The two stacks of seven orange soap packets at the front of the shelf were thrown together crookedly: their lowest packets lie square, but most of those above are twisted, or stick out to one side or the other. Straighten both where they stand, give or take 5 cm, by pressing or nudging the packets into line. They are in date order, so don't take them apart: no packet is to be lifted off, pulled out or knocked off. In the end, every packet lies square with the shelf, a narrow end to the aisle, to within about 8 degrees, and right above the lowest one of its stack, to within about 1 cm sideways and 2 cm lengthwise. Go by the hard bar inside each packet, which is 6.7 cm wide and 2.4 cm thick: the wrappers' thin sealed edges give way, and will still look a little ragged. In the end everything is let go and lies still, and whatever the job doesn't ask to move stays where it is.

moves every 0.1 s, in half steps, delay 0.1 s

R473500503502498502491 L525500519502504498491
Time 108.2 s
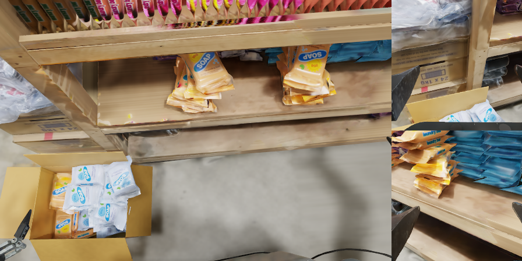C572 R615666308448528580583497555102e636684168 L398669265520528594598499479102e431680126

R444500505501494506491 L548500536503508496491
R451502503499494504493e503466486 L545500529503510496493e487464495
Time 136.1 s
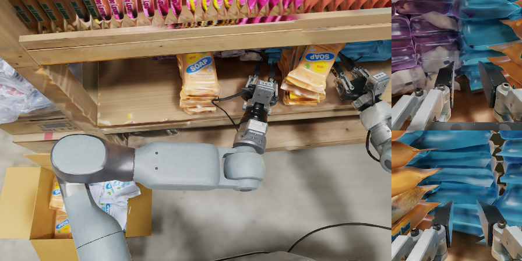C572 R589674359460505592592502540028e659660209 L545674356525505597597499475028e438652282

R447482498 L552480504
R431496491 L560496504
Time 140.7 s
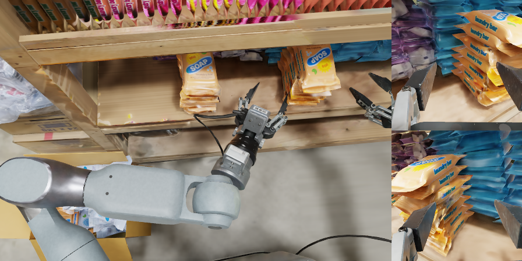C572 R594661334442514580582509557064e652668186 L544662329546515588589491455064e419648271

R468472561494512497478 L510466573496484501478
R466476561497518495482 L514472576498478502482
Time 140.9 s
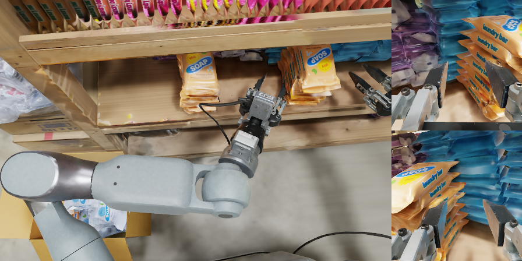C572 R592659341447517583585509552041e655666193 L546660336541517589591491460041e424646274

R463484562499522494487 L518478575499474504487
R459488551499518494491 L518486565497476504491e580456530
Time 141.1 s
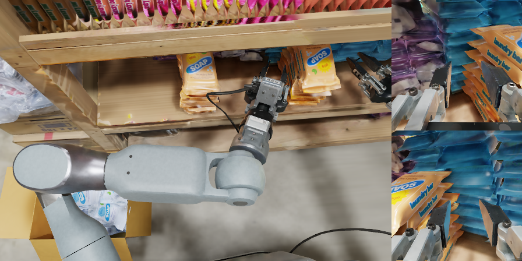C572 R590657348455519587589508545031e657665200 L547658343533518592594492467031e431643278

R455494524498508498500 L527488540500486502500e562456518
R449496500e506480530 L539490520
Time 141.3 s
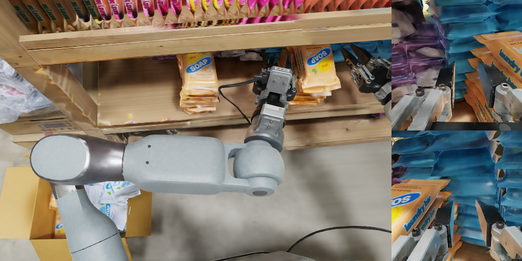C572 R586656353460520589592507539026e659662207 L550657349527520594596492474026e439640281

R448498494e504482521 L543498508
R450500494 L539498508
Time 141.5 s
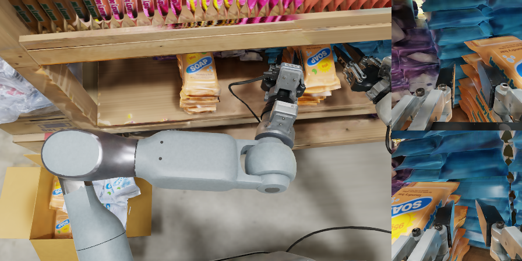C572 R581656353461520590592508539026e659661210 L554656350526519595597493475026e444638282

R471502502 L520498512e522472500
R475500505 L512498512e507468495
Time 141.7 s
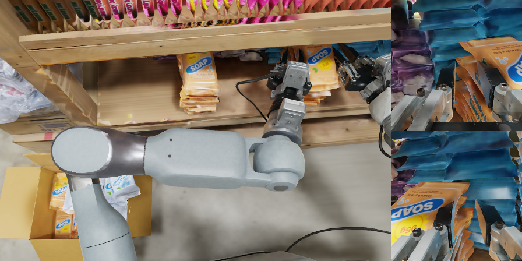C572 R580656353462520590593507537025e660660212 L556656351524519595597493477025e447637283

R474502509 L510496512
R476502510 L510498512
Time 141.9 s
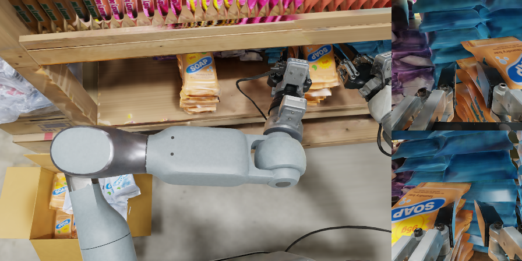C572 R580656355463520591593507537024e660659214 L556656353524520595597493477024e448634283

R475502503 L511498506
R476502495 L511498498
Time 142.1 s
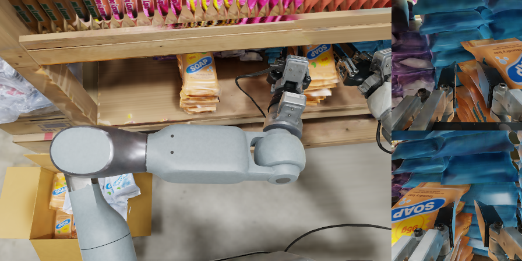C572 R579656357463520591593507537023e660659216 L556656355524519595597493477024e447634283

R505504485502484502500 L485500485500516498500
R533506478501472504500 L459502472503526494500
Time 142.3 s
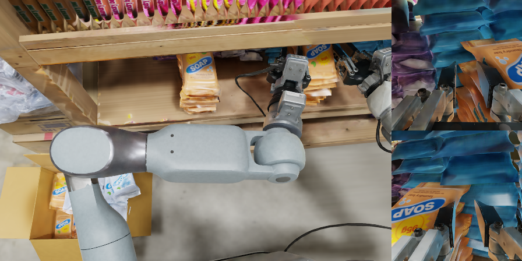C572 R579656356460519590592507539023e660659215 L556656354526519595597493475024e445634282

R554510486499480504500 L450506472501522496500e396508459
R556512474501490504500 L471516451502516498500e433504469
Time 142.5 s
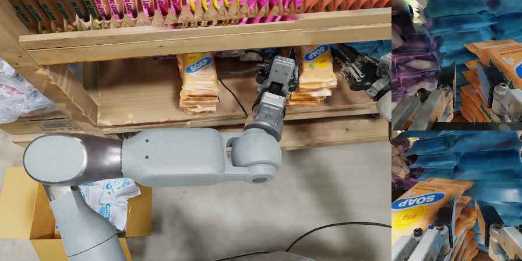C572 R581656353450518585587508549024e659660210 L551656352535517592594491466024e435636278

R535514448504490503500 L484514434506512499500
R530516441504492503500 L492518427504512501500
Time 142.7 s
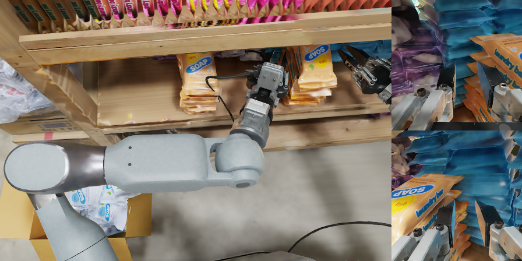C572 R586657350447517583584508553024e658661204 L548657348539515591592491462025e428636275

R522518439506492503540 L489522431502510500540
R522520439504492503540 L489520433504510499540
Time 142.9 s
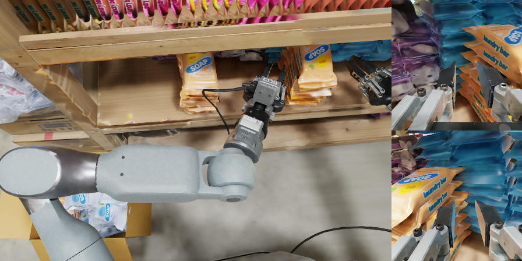C572 R589659343444515581583508556030e656663196 L547658341542514590591492459030e425637273

R521520443502492502540 L490524435504510501540
R515512466502496500540 L492518458502506500540
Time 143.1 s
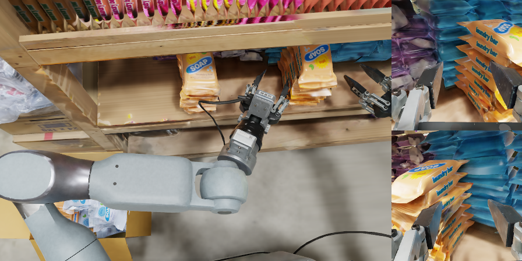C572 R591661337441513580581508558060e654664190 L546660334545512588589492455059e422638272

R513510474502498500536 L494514466500504500536
R510510471502496502524 L492512468500504500524
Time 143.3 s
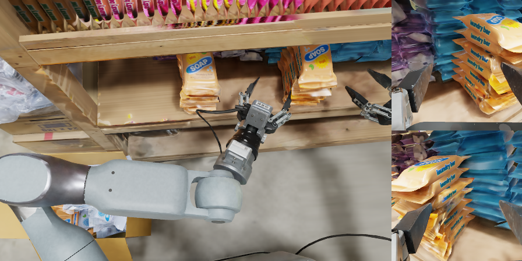C572 R592662334440513579580507559085e652665186 L545661330547512588588493454084e420639270

R514512472502496502510 L492512468502504500510
R510510478 L493510474
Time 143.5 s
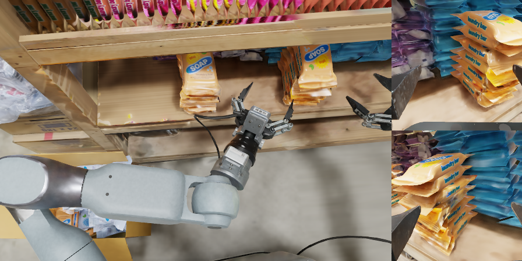C572 R593663331439512578579507561100e651665183 L544662327548511587588493452100e419639270

R509506483 L496510479500504500500
R507504485502498500500 L497506483
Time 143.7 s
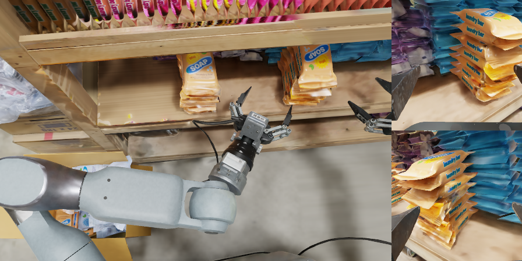C572 R594663329438511578579508561101e650666181 L544663325549511587587493452101e418640269

R504504489 L494506487
R506506491 L498504487
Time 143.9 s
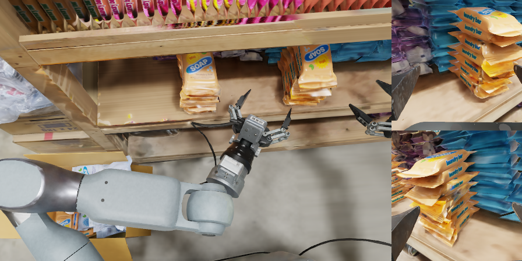C572 R595664327437511577578507562101e649666179 L544664323550510586587493451101e417640268

R506504491 L498504489
R504504491 L498504489502502500500
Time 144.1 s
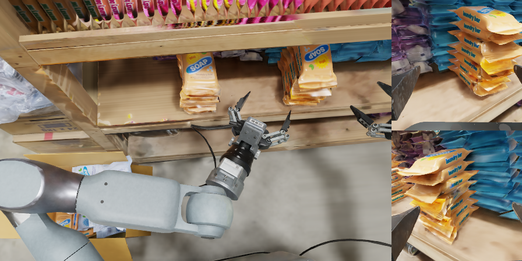C572 R595664326437511577578507562101e649666178 L543664322550510586587493451101e417640268

R504504491500498500500 L498506489
R502502492 L497506493
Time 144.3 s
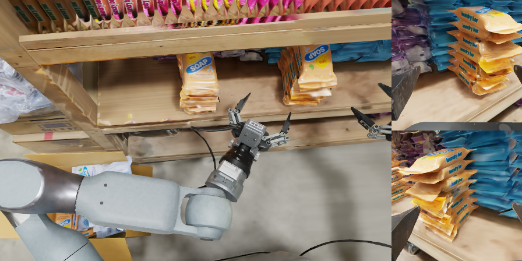C572 R596664325437510577578507562101e648666177 L543664321550510586586493450101e416640268

L499502496
hold
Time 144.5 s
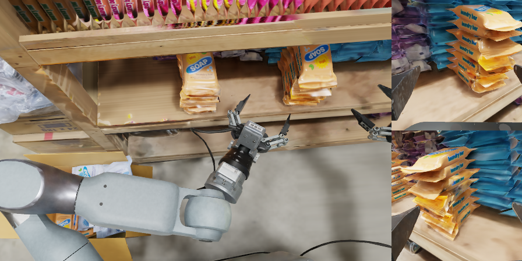C572 R596665325437511577577507563101e648666177 L543665321551510586586493450101e416641268

hold
hold
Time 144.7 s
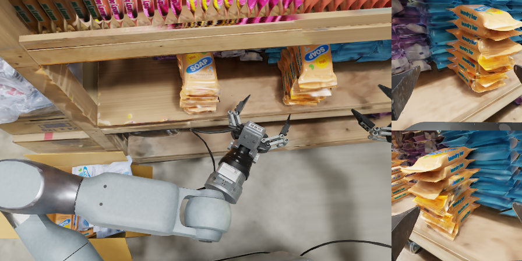C572 R596665325437511577577507563101e648666177 L543665321551510586586493450101e416641268

hold
hold
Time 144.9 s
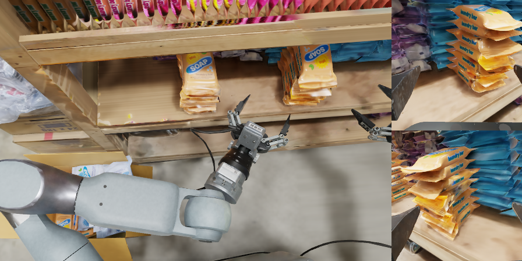C572 R596665325437511577577507563101e648666177 L543665321551510586586493450101e416641268

hold
hold
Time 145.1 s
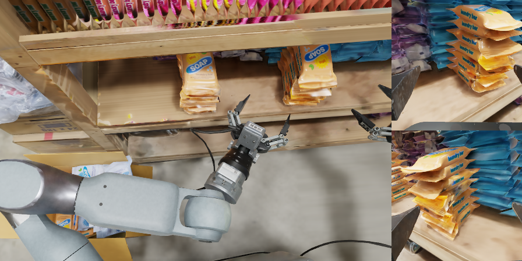C572 R596665325437511577577507563101e648666177 L543665321550510586586493450101e416641268

hold
hold
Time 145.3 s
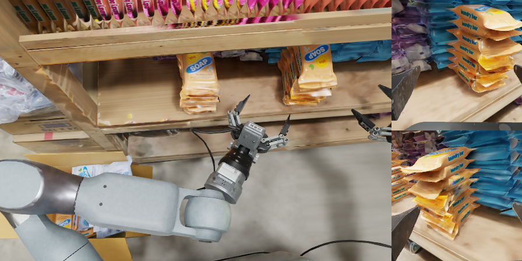C572 R596665325437510577577507563101e648666177 L543665321550510586586493450101e416641268

hold
hold
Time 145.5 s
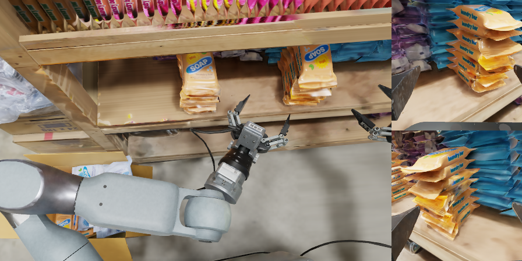C572 R596665325437510577577507563101e648666177 L543665321550510586586493450101e416641268

hold
hold
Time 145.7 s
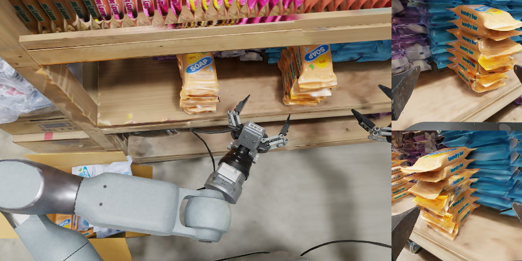C572 R596665325437510577577507563101e648666177 L543665321550510586586493450101e416641268

done
